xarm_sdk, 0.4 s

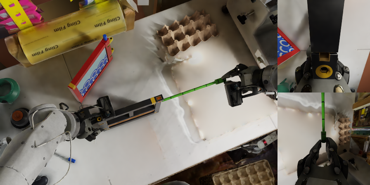R 408 -400 116, 46 48 -75, 87 -6 49, 15. L 434 47 69, 0 -47 -88, -100 2 -1, 19. Camera 200 2 1063, 28 -12 -95, -39 -92 0
right.set_servo_cartesian([408.2, -399.7, 116.2, 146.7, -26.2, 102.0])
right.set_gripper_position(103)
left.set_servo_cartesian([434.4, 47.3, 69.2, -179.5, -28.0, -91.6])
left.set_gripper_position(133)

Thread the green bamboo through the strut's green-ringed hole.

right.set_servo_cartesian([408.3, -396.4, 115.4, 146.6, -26.1, 102.2])
right.set_gripper_position(0)
left.set_servo_cartesian([434.4, 47.5, 69.1, -179.5, -28.0, -91.6])
left.set_gripper_position(30)
